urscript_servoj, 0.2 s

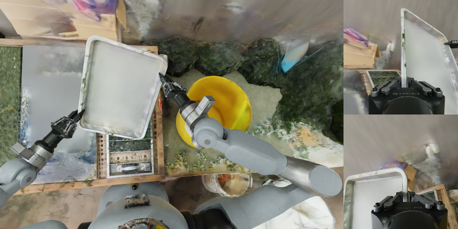R joints -124 -23 95 134 134 11 35, 530 -100 500, 88 43 -22, 28 -83 -49, 13. L joints 22 15 55 -129 -88 -31 13, 434 215 364, 80 -60 -1, -58 -78 23, 14. Camera 134 13 1106, 35 -21 -91, -8 -98 19
servoj([-2.1605, -0.4033, 1.6632, 2.3330, 2.3440, 0.1878, 0.6116]) # right
rq_move(222) # right
servoj([0.3782, 0.2581, 0.9531, -2.2549, -1.5393, -0.5425, 0.2228]) # left
rq_move(221) # left

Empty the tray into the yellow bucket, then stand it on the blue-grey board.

servoj([-2.1987, -0.6165, 1.6586, 2.2315, 2.4495, 0.2144, 0.6353]) # right
rq_move(255) # right
servoj([0.4119, 0.3014, 1.0073, -2.1913, -1.6504, -0.5312, 0.3563]) # left
rq_move(255) # left
